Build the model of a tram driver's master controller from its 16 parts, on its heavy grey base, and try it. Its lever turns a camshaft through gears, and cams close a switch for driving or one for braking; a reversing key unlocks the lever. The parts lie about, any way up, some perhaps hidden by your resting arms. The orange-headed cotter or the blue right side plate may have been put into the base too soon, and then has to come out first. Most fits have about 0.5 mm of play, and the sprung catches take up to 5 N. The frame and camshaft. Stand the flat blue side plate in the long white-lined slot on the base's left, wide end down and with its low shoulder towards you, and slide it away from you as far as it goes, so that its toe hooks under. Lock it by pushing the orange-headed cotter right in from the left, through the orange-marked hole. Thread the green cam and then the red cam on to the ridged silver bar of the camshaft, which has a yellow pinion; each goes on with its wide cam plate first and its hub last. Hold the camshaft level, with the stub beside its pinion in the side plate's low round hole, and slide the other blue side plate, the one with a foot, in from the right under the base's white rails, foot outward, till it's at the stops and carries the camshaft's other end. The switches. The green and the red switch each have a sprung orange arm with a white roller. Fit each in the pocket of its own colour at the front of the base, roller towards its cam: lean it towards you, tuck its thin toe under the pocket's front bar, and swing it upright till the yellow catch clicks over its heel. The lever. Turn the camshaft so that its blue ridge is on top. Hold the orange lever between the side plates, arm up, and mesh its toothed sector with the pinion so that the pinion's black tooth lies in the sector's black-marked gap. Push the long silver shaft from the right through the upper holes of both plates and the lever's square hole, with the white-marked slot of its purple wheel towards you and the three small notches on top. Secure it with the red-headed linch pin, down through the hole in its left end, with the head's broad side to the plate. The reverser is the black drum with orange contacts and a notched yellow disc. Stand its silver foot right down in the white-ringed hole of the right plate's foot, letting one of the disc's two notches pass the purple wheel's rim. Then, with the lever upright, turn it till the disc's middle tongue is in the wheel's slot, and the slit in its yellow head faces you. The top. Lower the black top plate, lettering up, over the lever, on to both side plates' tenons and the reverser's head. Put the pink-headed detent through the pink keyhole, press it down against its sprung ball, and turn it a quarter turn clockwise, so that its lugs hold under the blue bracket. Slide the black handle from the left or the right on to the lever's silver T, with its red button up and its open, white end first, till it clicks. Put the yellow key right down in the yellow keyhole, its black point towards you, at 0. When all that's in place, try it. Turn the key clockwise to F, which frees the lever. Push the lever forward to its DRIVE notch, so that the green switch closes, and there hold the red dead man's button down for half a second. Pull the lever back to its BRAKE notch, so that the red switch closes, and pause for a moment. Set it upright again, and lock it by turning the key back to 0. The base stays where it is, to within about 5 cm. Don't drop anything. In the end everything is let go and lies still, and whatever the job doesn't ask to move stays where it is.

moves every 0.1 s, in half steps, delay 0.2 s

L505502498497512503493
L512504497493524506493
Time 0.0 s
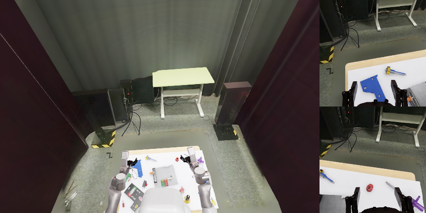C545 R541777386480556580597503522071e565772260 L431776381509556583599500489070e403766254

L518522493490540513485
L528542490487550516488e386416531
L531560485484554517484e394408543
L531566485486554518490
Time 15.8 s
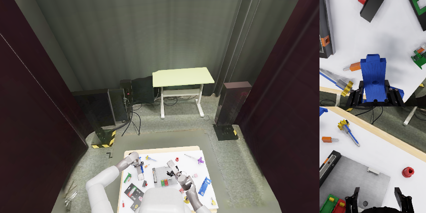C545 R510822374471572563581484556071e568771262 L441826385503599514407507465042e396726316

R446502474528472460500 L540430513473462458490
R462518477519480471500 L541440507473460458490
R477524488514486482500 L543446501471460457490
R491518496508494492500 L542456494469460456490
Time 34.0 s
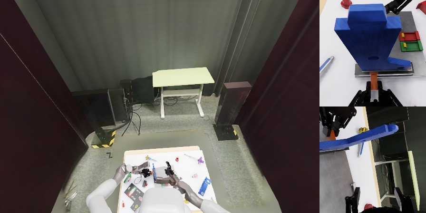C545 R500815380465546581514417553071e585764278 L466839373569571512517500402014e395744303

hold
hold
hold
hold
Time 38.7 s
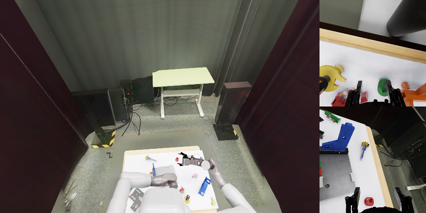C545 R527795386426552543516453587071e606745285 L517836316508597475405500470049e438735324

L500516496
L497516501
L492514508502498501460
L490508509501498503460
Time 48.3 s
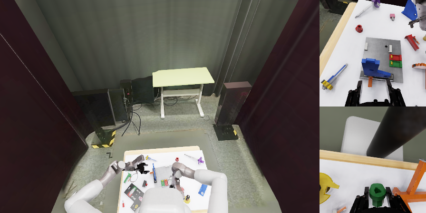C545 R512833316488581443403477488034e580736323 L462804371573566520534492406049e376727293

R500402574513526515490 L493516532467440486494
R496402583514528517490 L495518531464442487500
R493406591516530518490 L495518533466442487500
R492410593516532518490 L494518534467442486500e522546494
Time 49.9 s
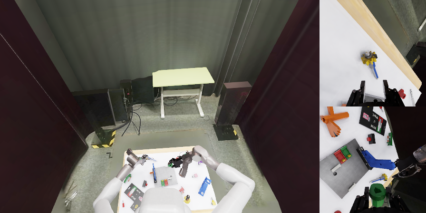C545 R508788369431572501432435535034e605719311 L455824400528584545551447568036e403752300

L501514507493486497500
L500502504
L501496503
L501496503
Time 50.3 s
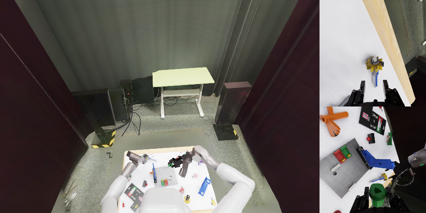C545 R508788369431572501433435535034e605719311 L456830403525587542535452580036e412755303

L501496503
L501496503
hold
hold
hold
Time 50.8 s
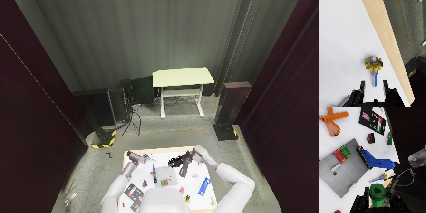C545 R508788369431572501433435535034e605719311 L456829403525587542535452580036e412755304

L507520509503502497500
L511536516506502496500
L506534507
L506526507
L508524512e529504508
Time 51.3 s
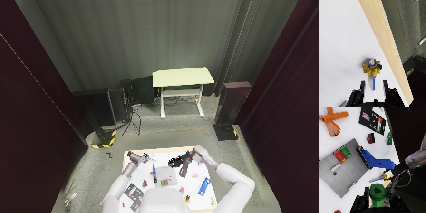C545 R508788369431572501433435535034e605719311 L457833405526586544534449579036e414755305

L509524510502502501500e530504506
L508520506
L504518502
L503514503
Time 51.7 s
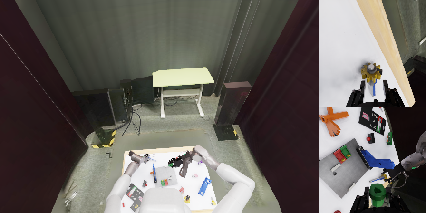C545 R508788369431572501433435535034e605719311 L459837408527585545535448578036e419755306

L504514506
L504516506
L504514506
L501508503500500500464
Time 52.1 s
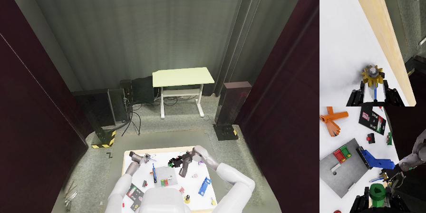C545 R508788369431572501433435535034e605719311 L459840409527585545535448578036e421755308

L500504500500500500464
L499502497500500500477
L499502497500500500481
L499502497500500500481
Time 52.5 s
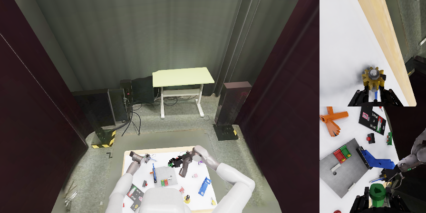C545 R508788369431572501433435535034e605719311 L460841409527585545535448578019e423754309

L499504497499500502481
hold
hold
hold
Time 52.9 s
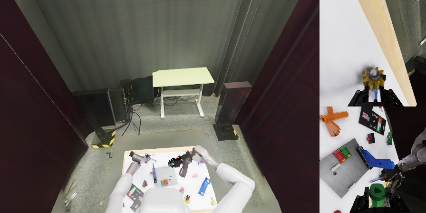C545 R508788369431572501433435535034e605719311 L460841409526585545535448578019e423754309

hold
L500484500
L500468500
L500452504
L500446504
L494446508514500508490
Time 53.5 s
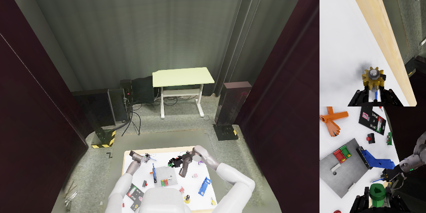C545 R508788369431572501433435535034e605719311 L460837409526586544536449578019e421754308

L485446513522502519490
L474446509531504529490
L465438511538504538490
L463436506541506542490
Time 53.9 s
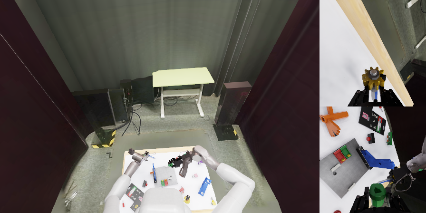C545 R508788369431572501433435535034e605719311 L457827411517583553541445572019e415755304

L465436505541508542490
L464436502541506542490e472508470
L465434500539506541490e475506472
L469434495536506542490
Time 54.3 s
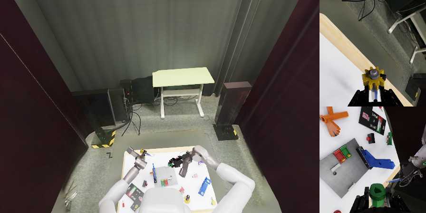C545 R508788369431572501433435535034e605719311 L447813414496565576561442554019e408756299

L469430495536508542490
L477426492536508542490
L478426490535508544490
L490426487535508544490
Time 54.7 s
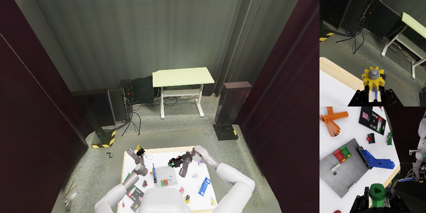C545 R508788369431572501433435535034e605719311 L440798414483538591580452535019e403756295

L493422486535508544490e482496486
L504420482536510542490e482496486
L504426476534510541490
L514430473534512543490
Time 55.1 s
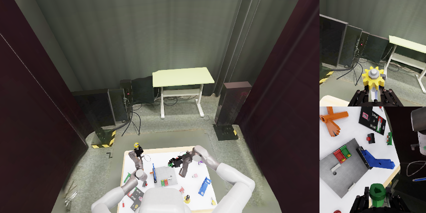C545 R508788369431572501433435535034e605719311 L438781412481506598594473520019e398755293

L519430471535512546490
L527434468535512546490
L530440465533514545490e484496487
L536448463533514545490e486498483
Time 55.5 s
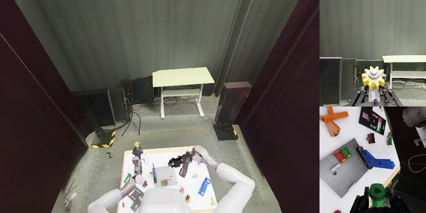C545 R508788369431572501433435535034e605719311 L442765406493476597600502508019e395753291

L535456459533512545490
L543466457530516546490
L548472455530520546490
R489486510504498502490 L549480454532520547490e482488490
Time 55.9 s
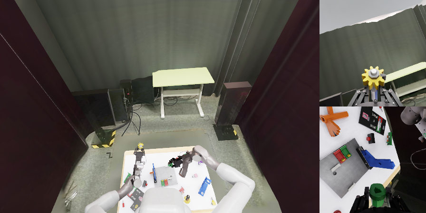C545 R508788369431572501433435535034e605719311 L451754397515453587594533501019e392751290

R478474521507494505490 L549488452531520548490e482490490
R453458543512490507490 L543504451528520547490
R437452560516488509490 L541510450525522548490
R422444569519486511490 L541520450525526548490
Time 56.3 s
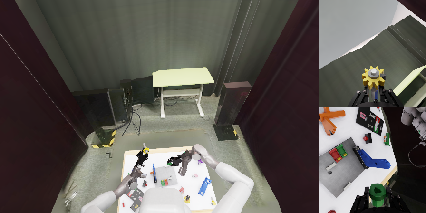C545 R505785372429571501433432531034e603719314 L463751386546446571577563499019e388748289

R419446572519488511490 L537524451524528550490
R412446567517486512490 L527534457520528548490
R410448561517486512490 L520534459517528547490
R423456543518488510490 L514538463514528548490
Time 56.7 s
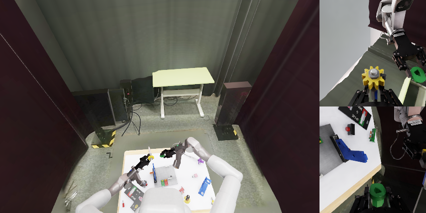C545 R490775385424565502436425516034e592720323 L472756375575457550550586499019e383742289

R434462521516490509490 L509536465512528549490
R459478495510492507490 L502524479509522539490
R475486478507494505490 L500508489508518527490
R490496483 L502500496505510513490
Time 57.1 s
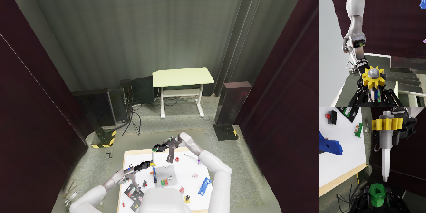C545 R476767392420559503441420502034e581720330 L475765367594482529519598500019e379735291

R497502492 L498496504
hold
Le499506493
Le499506493
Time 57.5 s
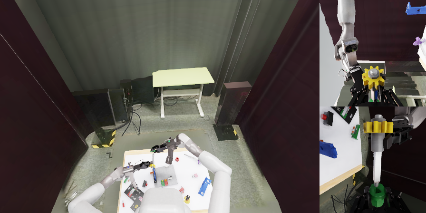C545 R474766389419558503442419499034e581720330 L475766366597490523510599502019e378732292

L499496502
hold
hold
R500500489502500496490
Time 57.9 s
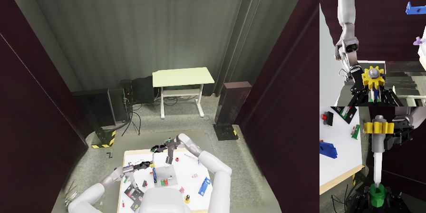C545 R474766389419558503442419500034e581720329 L475766366597490523510599502019e378733292

R500502480502502494490
R499500473
R500500474
R501502478
R498502480
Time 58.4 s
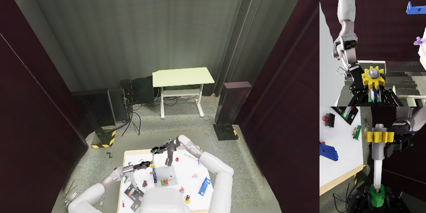C545 R474766386420560505440420499034e584720328 L475765366597490523510599502019e378733292

R499502482
R499502487
R498502484
R497502481
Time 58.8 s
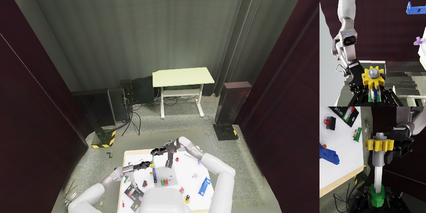C545 R474766383420560505440420499034e586720327 L475766366597490523510599502019e378733292

R496502485
R497502492
R498502495
R498502495
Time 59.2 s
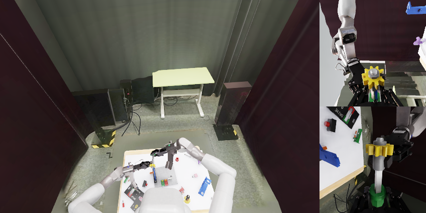C545 R474766382420560505440420499034e587720326 L475766366597490523510599502019e378733292

R498502495
R498502495
R498502495
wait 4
R498500488
R497500477
R498500469
R501500468
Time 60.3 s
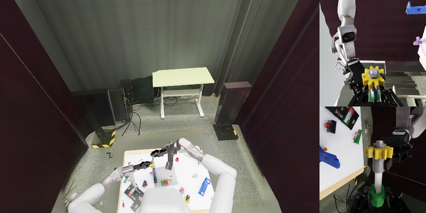C545 R474766380420560504440420499034e588721326 L475766366597490523510599502019e378733291

R496500463 L498500504
R493500460 L496500509
R493500466 L496500509
R496500479 L497498507
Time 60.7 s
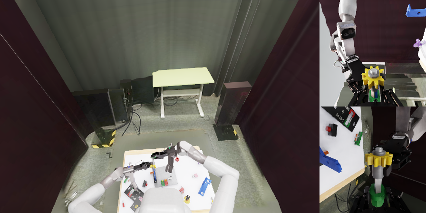C545 R474766375420560505440420500034e591721324 L476766365597490522510599501019e378733291

R499498482 L498498506
R498500484 L498498506
R497500481 L498500506
R497500486
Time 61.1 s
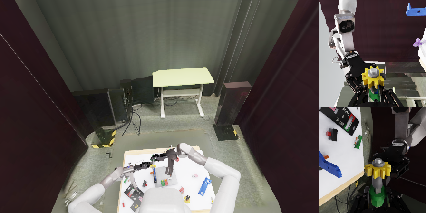C545 R474766371420560505440420500034e592721323 L476766365597490522510599502019e378733292

R500498491
R499500493
R498500495
R498500495
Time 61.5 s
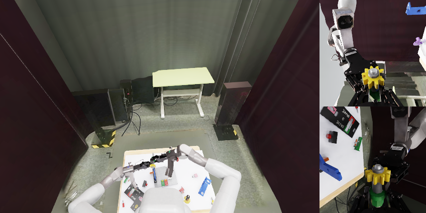C545 R474766370420560505440420500034e593721322 L476766365597490523510599502019e378733292

R498500495
R498500495
R498500495
R498500495
R498500495
R498500495
R498500495
R498500495
R498500495
R498500495
R498500495500498500514
R498500495500498500511
R498500495500498500510
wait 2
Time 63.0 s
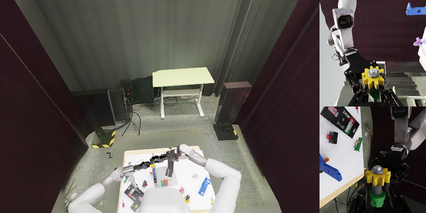C545 R474766369420560504440420499043e593721322 L476766365597490522510599502019e378733292

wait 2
R513490501
R524482504500502500500
R542470503 L497500503
R552464510
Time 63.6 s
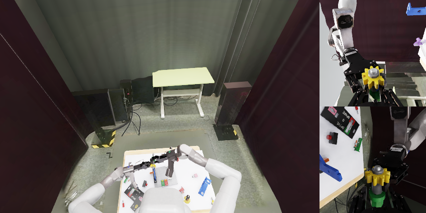C545 R475766368420560504440420500044e594721321 L476766365597490523510599502019e378733292

R559466519505506493500 L502500496
R560474522509508489500 L502502496
R562500529512510481500 L502502496
R563524536512510477500 L502502496
